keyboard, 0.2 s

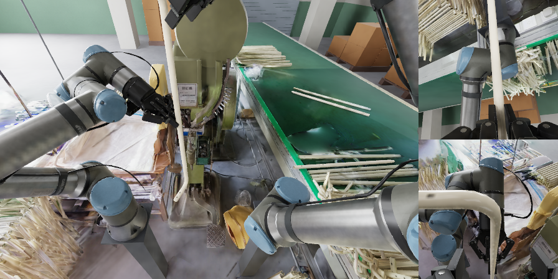R -56 62 430, -63 71 32, 42 -3 91, 71. L -98 342 459, 77 53 -35, 43 -3 90, 12. Camera 830, 1 67 74, 100 -2 0

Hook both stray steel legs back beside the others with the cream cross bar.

R> a16 f23 w8 x34 L> x11
